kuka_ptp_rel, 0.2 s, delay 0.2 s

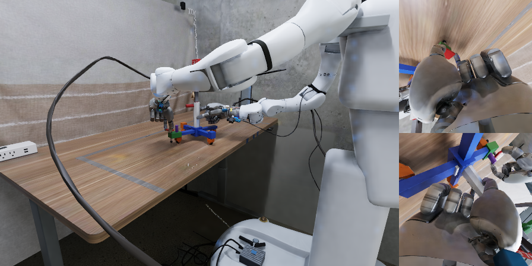R joints -47 -34 -53 -113 7 -25 -46, 550 14 115, 53 73 -44, -81 59 0, 28, tips -50 -143 233, -47 -180 234, -20 -142 134, 1 -143 131, 21 -149 123. L joints 14 52 51 -83 30 -21 -27, 610 170 76, -1 1 -100, 93 -37 -1, 27, tips -65 147 218, -65 185 220, -32 149 122, -11 151 120, 9 157 112. Camera -16 916 329, 50 -82 -27, -85 -52 0

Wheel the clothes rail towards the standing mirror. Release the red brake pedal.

R: PTP_REL {A1 -0.01, A2 0.06, A3 -0.07, A4 0.19, A5 -0.05, A6 0.16, A7 -0.05}
R: GRIP(0.3)
L: PTP_REL {A1 -0.04, A2 -0.03, A3 0.02, A4 -0.05, A5 -0.02, A6 0.07, A7 -0.05}
L: GRIP(0.0)
